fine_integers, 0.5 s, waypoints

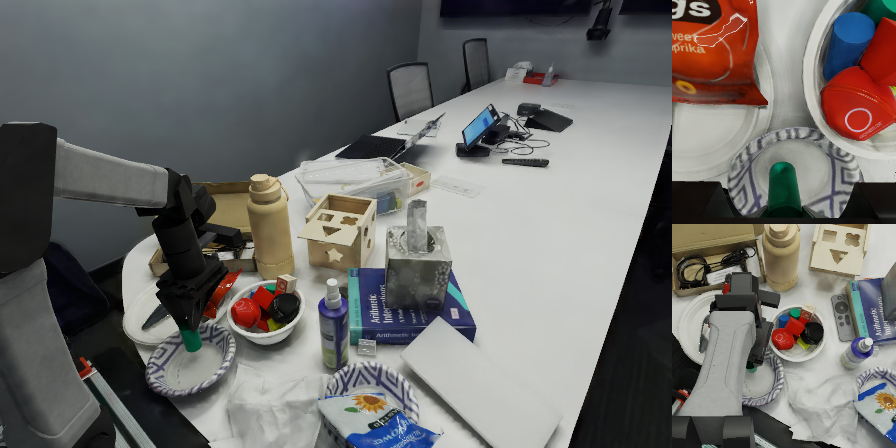R 219 143 92, 3 -1 -100, 29 -96 2, 26. Camera 60 -347 558, 65 55 -52, 63 -78 -3
21946,14320,9194,30943,4634,480,2621

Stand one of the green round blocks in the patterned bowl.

22120,14692,6999,30600,4592,205,1509
